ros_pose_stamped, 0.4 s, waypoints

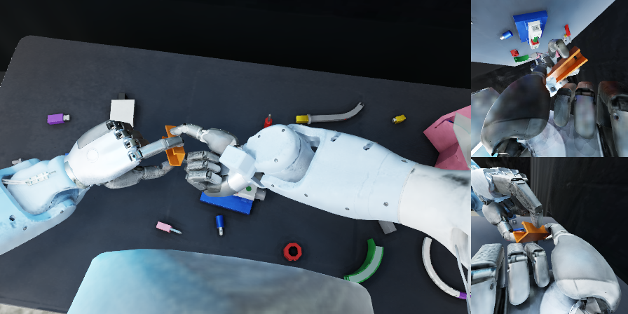R 448 113 144, 29 93 21, 52 -34 79, 29, tips -53 -75 197, -50 -110 198, -27 -76 98, -7 -80 92, 11 -87 83. L 419 106 159, 37 -76 -54, 49 -33 80, 39, tips -50 73 198, -49 121 198, -22 76 100, -3 78 94, 16 85 83. Camera 201 -15 773, 33 2 -94, 5 -100 0
right_pose: {position: {x: 0.4483, y: 0.1132, z: 0.1443}, orientation: {x: -0.284, y: -0.561, z: -0.767, w: 0.129}}
right_gripper: {position: 0.0286}
right_thumb: {thumb_x: -0.0531, thumb_y: -0.0748, thumb_z: 0.1974}
right_index: {index_x: -0.0499, index_y: -0.1097, index_z: 0.1980}
right_middle: {middle_x: -0.0273, middle_y: -0.0756, middle_z: 0.0981}
right_ring: {ring_x: -0.0071, ring_y: -0.0798, ring_z: 0.0923}
right_little: {little_x: 0.0106, little_y: -0.0874, little_z: 0.0834}
left_pose: {position: {x: 0.4189, y: 0.1064, z: 0.1589}, orientation: {x: 0.814, y: 0.326, z: 0.038, w: 0.479}}
left_gripper: {position: 0.0392}
left_thumb: {thumb_x: -0.0500, thumb_y: 0.0726, thumb_z: 0.1982}
left_index: {index_x: -0.0494, index_y: 0.1205, index_z: 0.1984}
left_middle: {middle_x: -0.0221, middle_y: 0.0758, middle_z: 0.0996}
left_ring: {ring_x: -0.0027, ring_y: 0.0778, ring_z: 0.0945}
left_little: {little_x: 0.0158, little_y: 0.0847, little_z: 0.0834}

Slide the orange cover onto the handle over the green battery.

right_pose: {position: {x: 0.4484, y: 0.1132, z: 0.1444}, orientation: {x: -0.285, y: -0.561, z: -0.767, w: 0.129}}
right_gripper: {position: 0.0000}
right_thumb: {thumb_x: -0.0531, thumb_y: -0.0747, thumb_z: 0.1975}
left_pose: {position: {x: 0.4082, y: 0.1270, z: 0.1728}, orientation: {x: 0.815, y: 0.325, z: 0.037, w: 0.478}}
left_gripper: {position: 0.0412}
left_thumb: {thumb_x: -0.0499, thumb_y: 0.0728, thumb_z: 0.1981}
left_index: {index_x: -0.0493, index_y: 0.1203, index_z: 0.1983}
